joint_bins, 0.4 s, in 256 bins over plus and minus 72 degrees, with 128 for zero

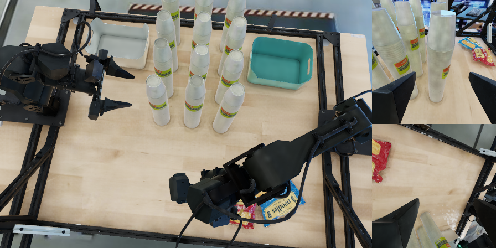R joints 32 120 124 -67 15 -74, -228 -11 225, -1 51 -86, -22 84 50, 72. L joints -2 39 29 -12 -5 -4, -2 167 213, 4 -92 -39, -100 -6 2, 73. Camera -297 2 891, 31 1 -95, 9 -100 1

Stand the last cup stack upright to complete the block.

done
